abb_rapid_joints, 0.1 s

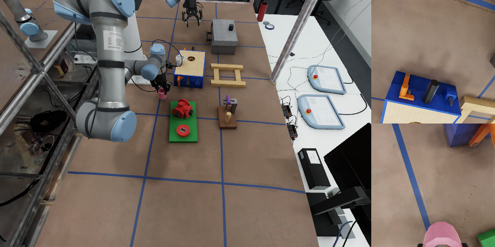R joints 15 -88 125 -83 102 8, 223 -264 75, 0 0 -100, 95 -30 0, 50. L joints -43 -92 -117 -137 -121 -184, 395 266 222, 16 -53 -83, 96 28 1, 80. Camera 421 -1147 986, -3 58 -82, 100 6 1
T_ROB_R: MoveAbsJ [14.6,-87.5,124.5,-83.5,101.6,7.7], vmax, fine, tool0;
T_ROB_R: g_MoveTo 49.7;
T_ROB_L: MoveAbsJ [-42.6,-91.7,-117.3,-137.2,-121.3,-183.8], vmax, fine, tool0;
T_ROB_L: g_MoveTo 79.7;

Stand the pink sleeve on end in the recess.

T_ROB_R: MoveAbsJ [14.8,-87.7,125.1,-84.0,101.7,7.6], vmax, fine, tool0;
T_ROB_R: g_MoveTo 9.4;
T_ROB_L: g_MoveTo 79.5;
